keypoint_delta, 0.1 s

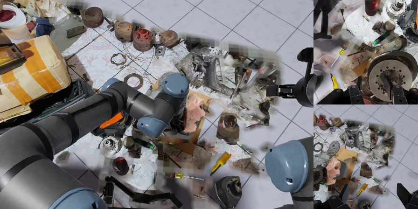R 366 614 332, 6 90 44, 100 -3 -7, 87. L 61 941 367, 0 100 0, -49 0 87, 45. Camera 1280, 1 90 43, 100 -1 0

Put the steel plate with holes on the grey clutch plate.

L505506505503500496499500504
